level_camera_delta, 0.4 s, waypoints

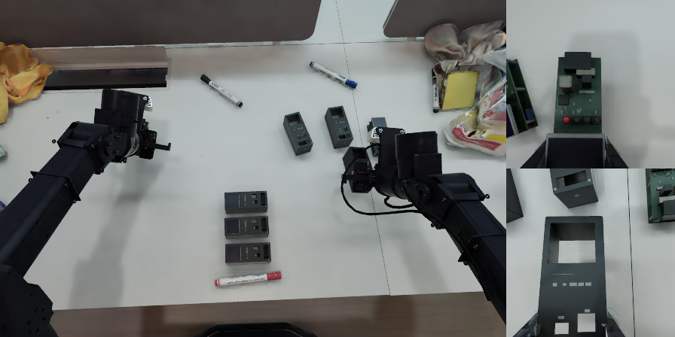R 246 666 253, -17 88 44, 98 18 1, 39. L -268 675 341, -17 87 47, 97 23 -8, 34. Camera 756, 1 93 38, 100 -1 0

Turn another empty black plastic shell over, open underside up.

R498483444437533532461 L494478426447541545466
